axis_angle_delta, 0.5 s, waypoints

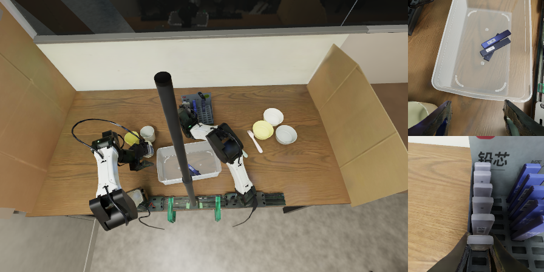R 481 41 81, 82 10 -56, 13 -99 1, 18. L 173 196 181, 18 -64 -75, -96 -28 0, 54. Camera -166 -43 1007, 48 -2 -88, -4 -100 0

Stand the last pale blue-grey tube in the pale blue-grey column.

right position: -0.2 2.0 -0.5; rotation: -0.61 0.61 0.50 0.8; gripper: 0.4
left position: 0.0 0.0 0.0; gripper: 5.4
